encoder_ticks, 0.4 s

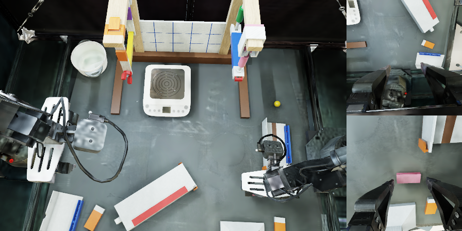R joints 19 -2 47 1 45 112, -97 -225 24, 1 -1 -100, -4 -100 1, 60. L joints -18 -27 17 2 90 -18, -58 239 279, -1 -16 -99, -100 1 1, 59. Camera -183 23 836, 36 2 -93, 5 -100 0
2260,2020,2582,2057,2556,3323,60,1841,1736,2240,2072,3077,1847,59

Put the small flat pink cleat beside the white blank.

2264,2039,2590,2055,2531,3329,60,1841,1736,2240,2072,3077,1847,60
